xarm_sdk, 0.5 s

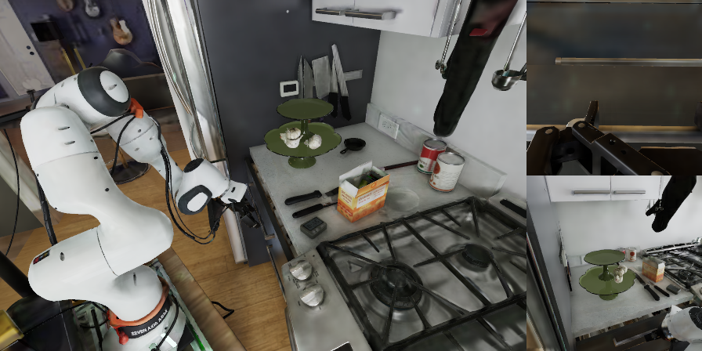R 440 130 -105, 44 -21 -87, 42 91 -1, 89. Camera 60 -487 613, 47 66 -58, 77 -64 -10
arm.set_servo_cartesian([439.5, 130.1, -105.4, -179.6, 29.2, 155.3])
arm.set_gripper_position(847)

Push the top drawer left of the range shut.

arm.set_servo_cartesian([497.2, 112.1, -107.5, -180.1, 31.5, 155.4])
arm.set_gripper_position(848)
